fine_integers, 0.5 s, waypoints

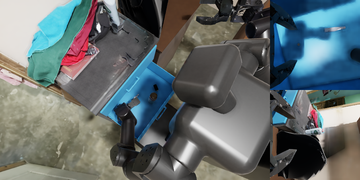R 262 -448 202, 90 36 -25, 37 -93 -1, 103. L 280 137 -379, 0 0 -100, -97 25 0, 103. Camera 135 201 835, 16 -21 -96, -79 -61 0
26173,-44782,20167,-22694,-4174,-17593,10300,27983,13683,-37869,19181,-24870,0,10300

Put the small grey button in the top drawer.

26173,-44782,20167,-22694,-4174,-17593,10300,28239,13755,-40127,19139,-24890,-33,2824
